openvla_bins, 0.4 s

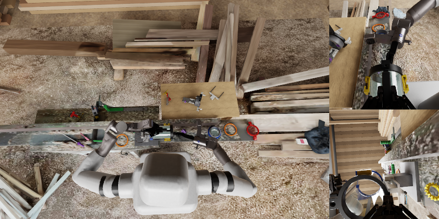R 66 164 1240, -95 -25 19, 8 38 92, 0. L -25 128 1128, 86 14 48, 3 95 -32, 16. Camera 1349, -1 -32 -95

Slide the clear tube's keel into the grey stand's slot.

124 127 127 128 128 128 0 126 127 127 128 128 128 0
